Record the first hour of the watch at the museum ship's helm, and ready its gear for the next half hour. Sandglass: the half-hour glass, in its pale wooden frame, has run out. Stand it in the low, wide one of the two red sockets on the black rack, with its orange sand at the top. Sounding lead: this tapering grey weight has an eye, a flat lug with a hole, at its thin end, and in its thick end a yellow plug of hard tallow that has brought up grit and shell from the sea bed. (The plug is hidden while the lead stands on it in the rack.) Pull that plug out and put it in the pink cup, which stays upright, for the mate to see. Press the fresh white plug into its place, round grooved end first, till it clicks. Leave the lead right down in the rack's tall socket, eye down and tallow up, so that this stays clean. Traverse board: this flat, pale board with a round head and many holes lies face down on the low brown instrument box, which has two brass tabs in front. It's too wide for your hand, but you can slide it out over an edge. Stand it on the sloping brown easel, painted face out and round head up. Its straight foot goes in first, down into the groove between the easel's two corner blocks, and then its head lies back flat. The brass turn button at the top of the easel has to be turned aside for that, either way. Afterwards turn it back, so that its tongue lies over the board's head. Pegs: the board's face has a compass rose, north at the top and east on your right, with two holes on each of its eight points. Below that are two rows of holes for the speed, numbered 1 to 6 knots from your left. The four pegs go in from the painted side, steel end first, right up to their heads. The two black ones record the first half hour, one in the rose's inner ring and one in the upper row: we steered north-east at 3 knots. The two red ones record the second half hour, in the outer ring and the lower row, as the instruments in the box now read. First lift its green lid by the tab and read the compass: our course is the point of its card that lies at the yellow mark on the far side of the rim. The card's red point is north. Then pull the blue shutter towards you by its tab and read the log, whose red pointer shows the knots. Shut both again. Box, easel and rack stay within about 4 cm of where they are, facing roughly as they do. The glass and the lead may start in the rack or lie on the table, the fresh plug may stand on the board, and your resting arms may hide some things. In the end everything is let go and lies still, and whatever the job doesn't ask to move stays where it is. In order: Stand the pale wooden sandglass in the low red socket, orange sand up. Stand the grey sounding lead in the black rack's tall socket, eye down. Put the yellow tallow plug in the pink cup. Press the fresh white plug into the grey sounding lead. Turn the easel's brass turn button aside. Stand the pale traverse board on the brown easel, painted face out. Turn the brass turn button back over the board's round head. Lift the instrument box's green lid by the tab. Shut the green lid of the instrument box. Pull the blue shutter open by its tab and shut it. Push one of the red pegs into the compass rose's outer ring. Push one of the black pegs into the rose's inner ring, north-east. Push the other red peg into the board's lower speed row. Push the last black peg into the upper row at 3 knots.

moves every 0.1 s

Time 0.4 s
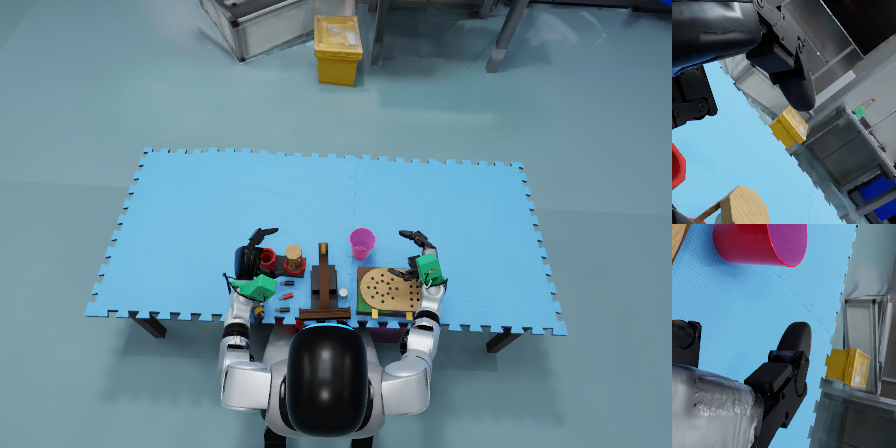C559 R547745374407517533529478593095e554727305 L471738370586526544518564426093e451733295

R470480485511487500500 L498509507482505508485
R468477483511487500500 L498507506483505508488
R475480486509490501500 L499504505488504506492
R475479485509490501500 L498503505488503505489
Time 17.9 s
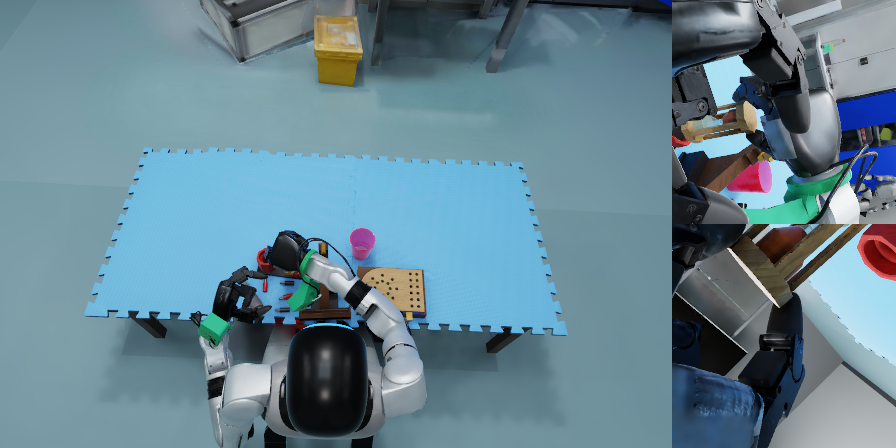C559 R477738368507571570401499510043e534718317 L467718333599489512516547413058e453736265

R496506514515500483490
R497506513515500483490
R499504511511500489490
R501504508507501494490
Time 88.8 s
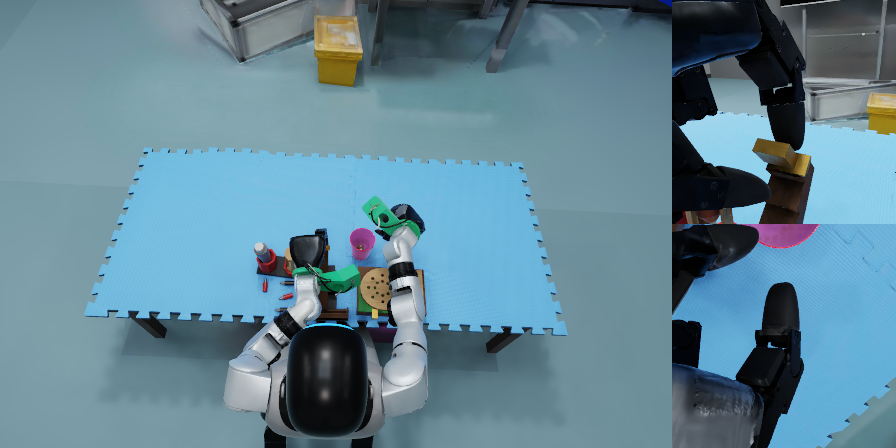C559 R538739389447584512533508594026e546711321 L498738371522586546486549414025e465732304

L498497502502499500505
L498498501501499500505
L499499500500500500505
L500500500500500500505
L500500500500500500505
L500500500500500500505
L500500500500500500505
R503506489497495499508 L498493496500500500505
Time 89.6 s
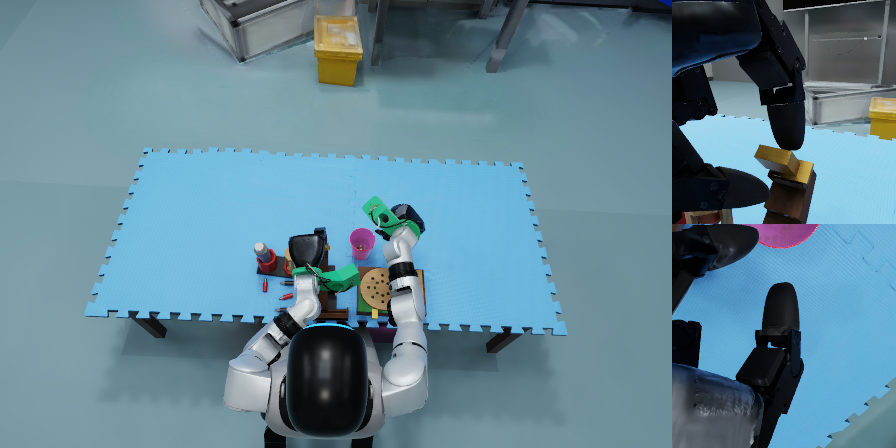C559 R538739389447584512533508594026e546711321 L498737371522585547487550415026e465732304

R506512479494491497508 L496485491500500500505
R508514471493488495516 L496480488502503500505
R506513469494488495515 L497481488503505500500
R505514467494488495522 L498484489506511499500
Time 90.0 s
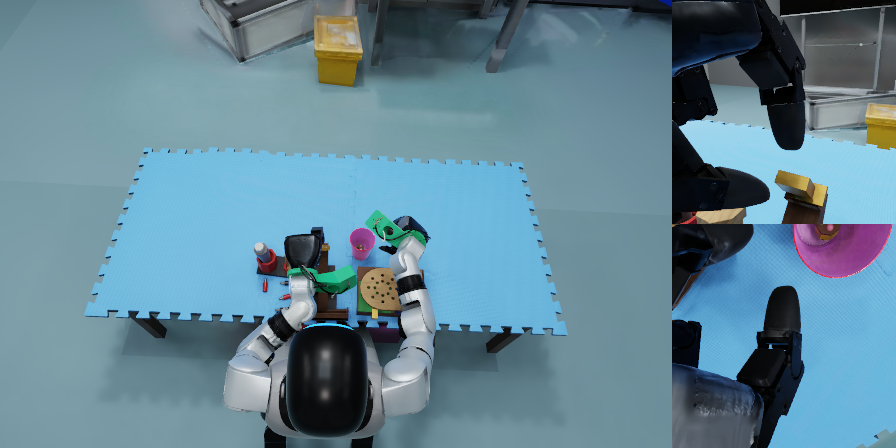C559 R541745379450587497521516597035e553717315 L496731368523584549484553417026e461732303

R503516465493487495519 L498487489508516498500
R501510477495492496515 L500492493505513498500
R492512481496491497511 L501490493506513497500
R483518481495490497509 L499490492506513497500
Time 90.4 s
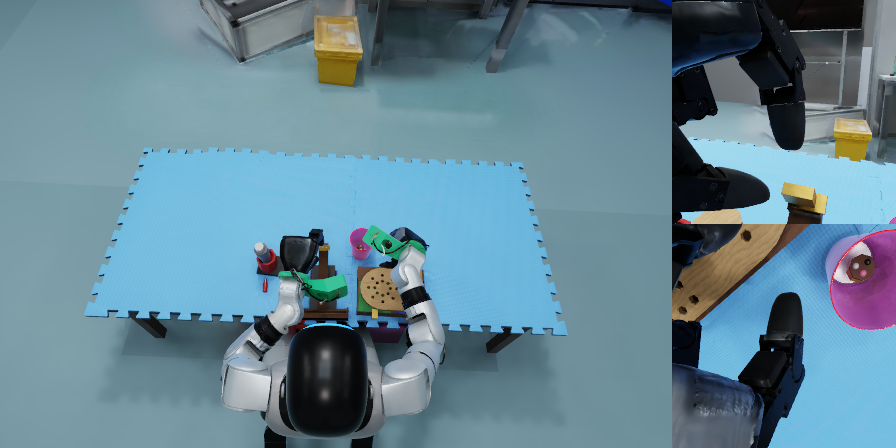C559 R539750370455588485510521597046e556721310 L495728365532580551472559424026e454732300

R484520480495490497507 L498491492506513497500
R484521487496492498506 L499488490507515497500
R486524493497495498505 L498486488509518497500
R491519497498497499505 L496485485510520497500
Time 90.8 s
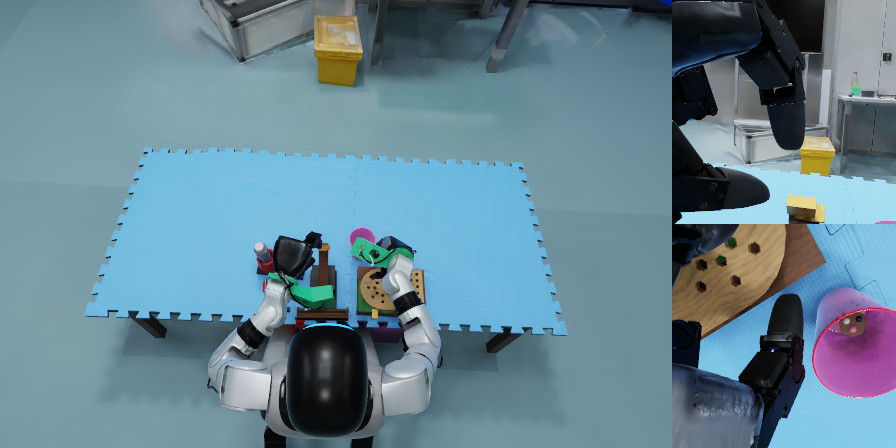C559 R532756366459588477500525597048e555723309 L493724362542575551460566437026e447730297

R499512498499500499505 L497483484511521495500
R504505499500501499505 L497482483510521495500
R503504499 L496481482510521495500
R503504498 L494481482510521495500
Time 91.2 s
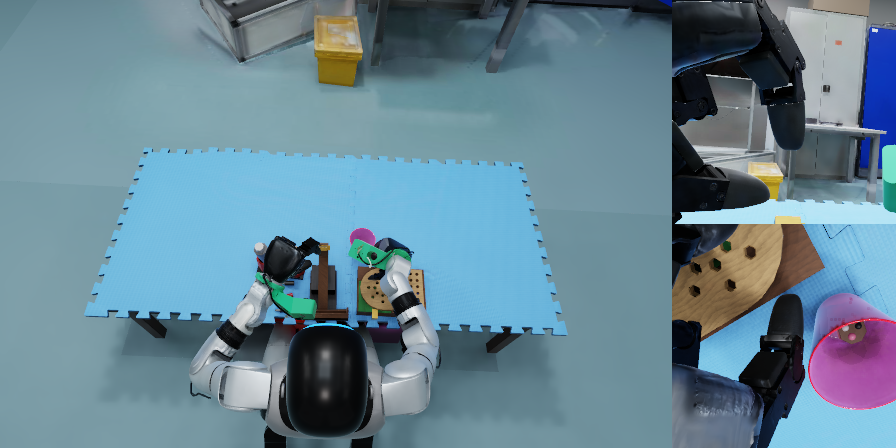C559 R532758366460589477500525597049e554724309 L492719356557567548448574458026e439726294

R503503498 L493482482510521494500
R502502499 L492483483509519494500
L492484484507517494500
L492486487506513495500
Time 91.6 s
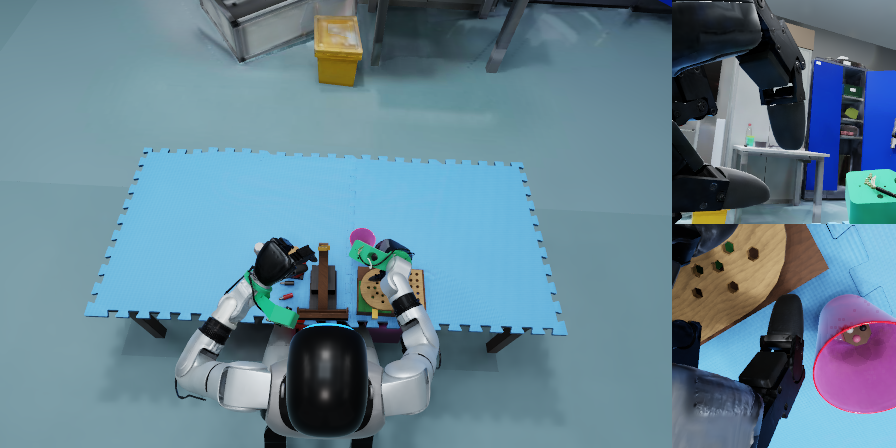C559 R533758366460589477501526597049e554724308 L491714349569560541444580478026e433722293

L494490493503508496500
L494490495503506496500
L494490496502505497500
L493490496503505497500
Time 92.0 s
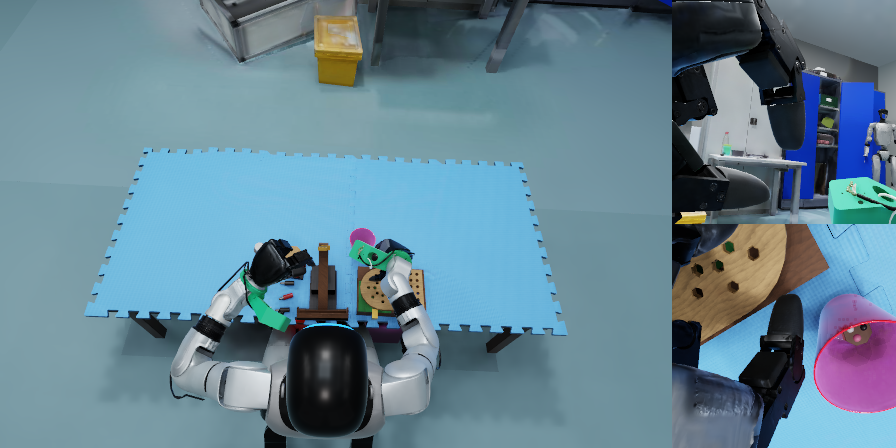C559 R533758366460589477501526597049e554724308 L490712347574557536443581487026e432720293

L493489496503505496500
L493489496503505496500
L492489496502505496500
L493491498502503497500
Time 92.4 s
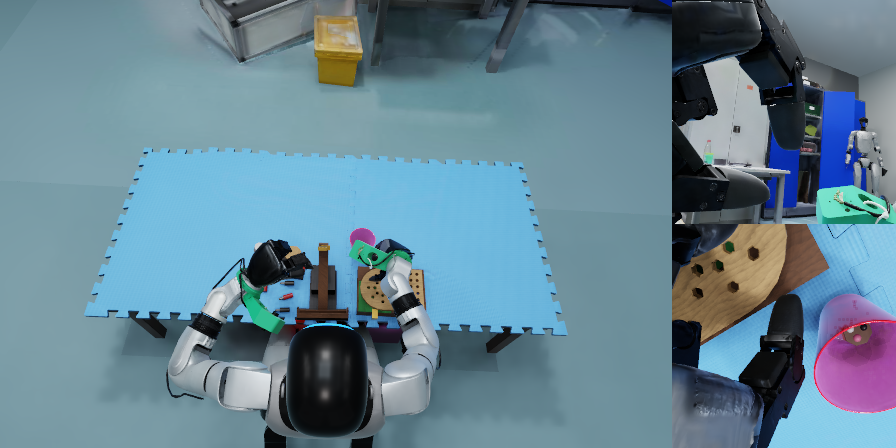C559 R533758366460589477501526597049e554724308 L490711345577555533444582494026e431719293

L494492501501501497500
L495493502
L495494503499498497500
L495495503499498497500
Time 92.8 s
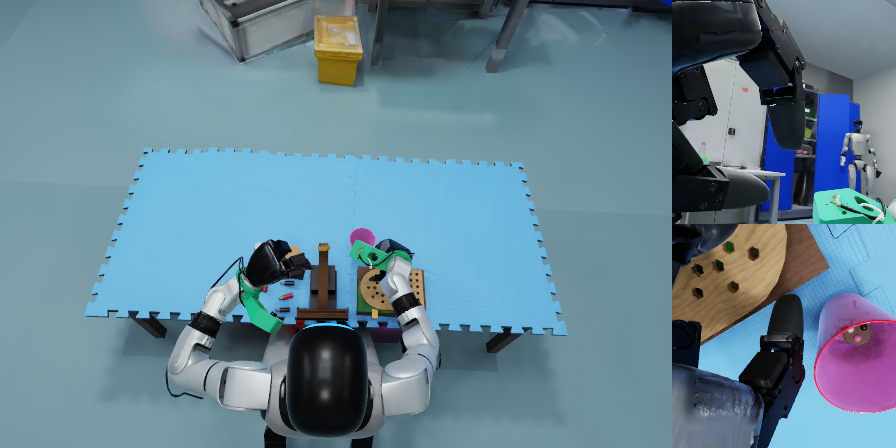C559 R533758366460589477501526597049e554724308 L489710344578554532444583496026e431718293

L495495502499498497500
L496497502
L497498501
L498499501
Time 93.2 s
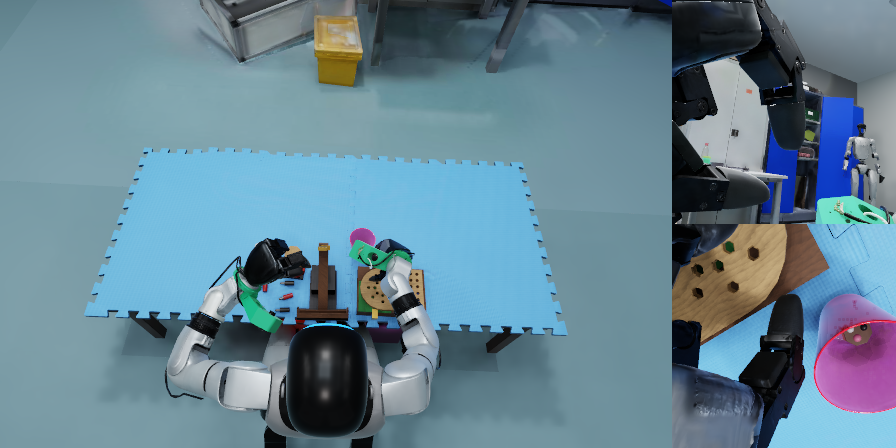C559 R533758366460589477501526597049e554724308 L488709345578553533446584495026e431718293

hold
hold
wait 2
R500507500
R500514500500499501500
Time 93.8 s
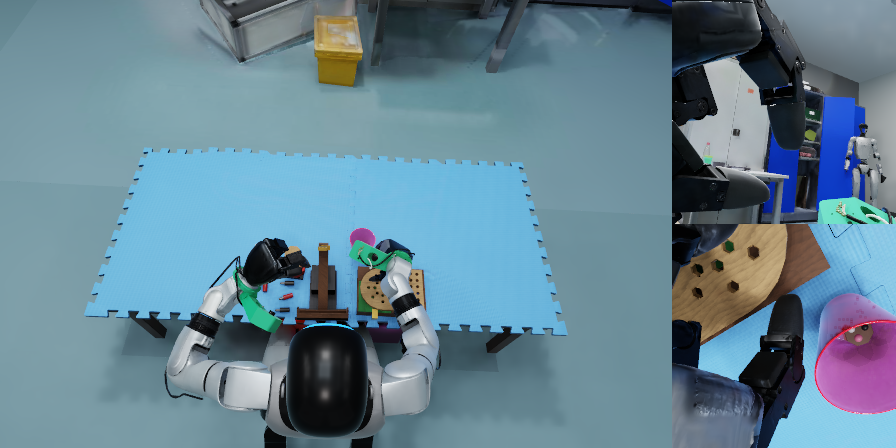C559 R533759366460589477501525597049e554724308 L488709345578553533446584494026e431718293

R501514493
R501509487
R501502483
R501498483
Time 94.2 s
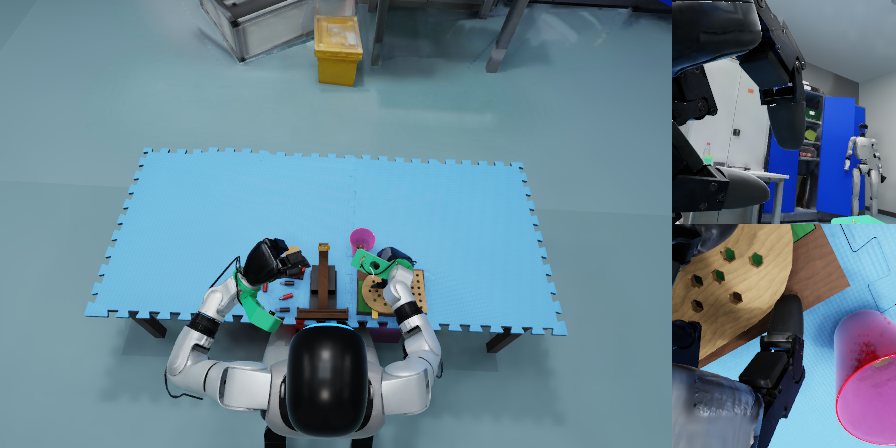C559 R534763361460589477500525597049e556727304 L488709345578553533446584494026e431718293

R502497481
R502497481
R502497482
R502498482
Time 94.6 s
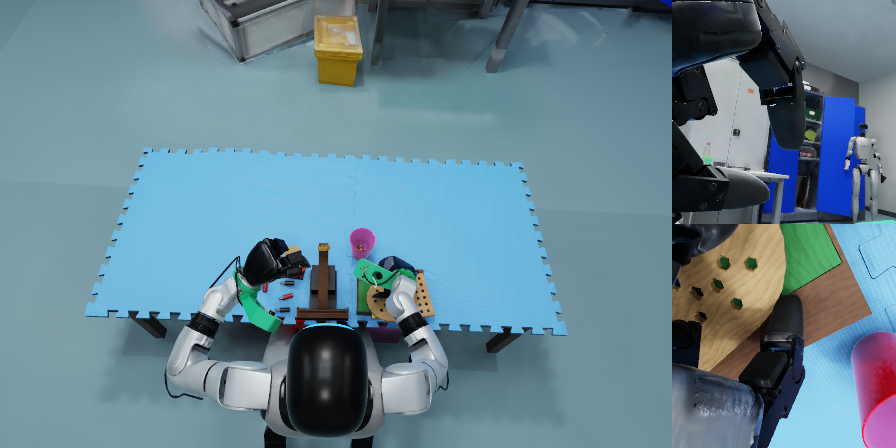C559 R535763355460588477500526597049e559729298 L488709345578553533446584494026e431718293

R503499481
R504499481
R504499481
R504499481
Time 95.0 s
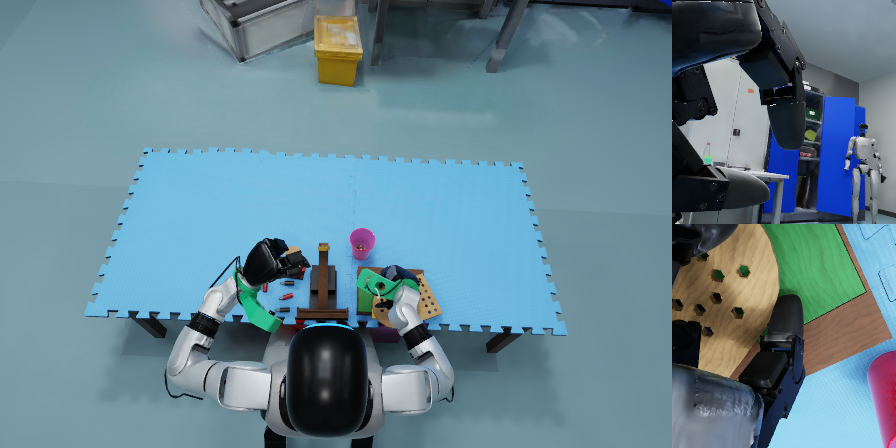C559 R536763348460588477500525597049e562730292 L488709345578553533446584494026e431718293

R504499482
R503499485
R503499487
R502499492
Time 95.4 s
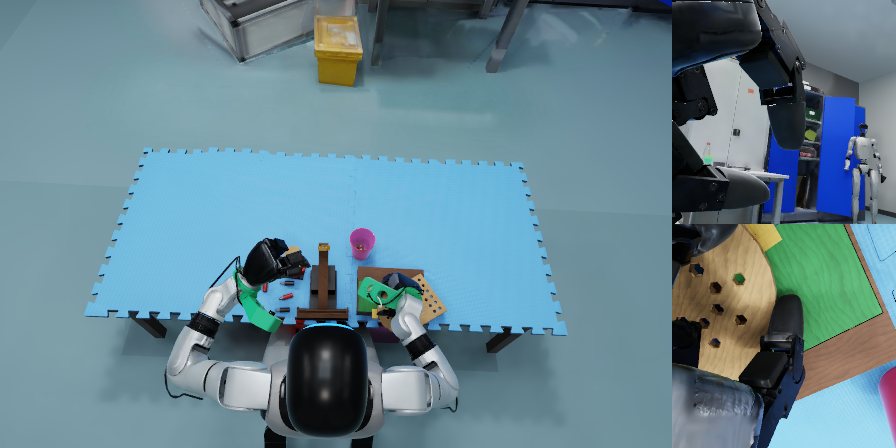C559 R537762343459588477500525597049e563730287 L488709345578553533446584494026e431718293

R502499493
R502500492
R502501490
R503501490
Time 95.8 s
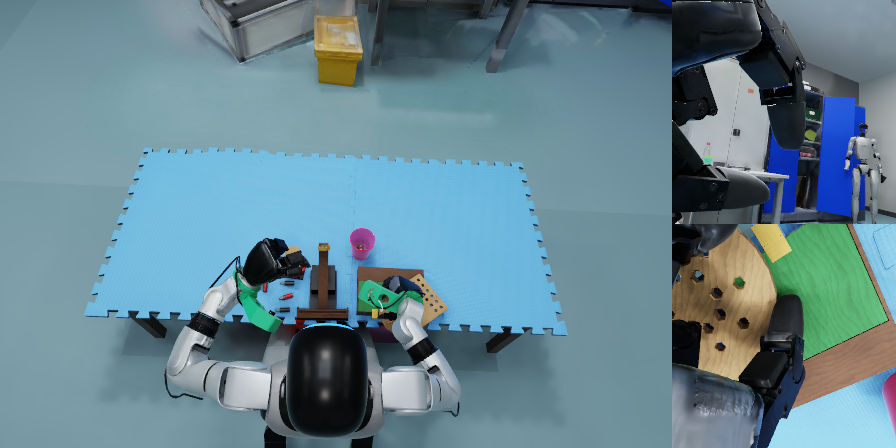C559 R538762341459588477500525597049e564730285 L488709345578553533446584494026e431718293

R503501491
R502501494
R501501497
R501501498
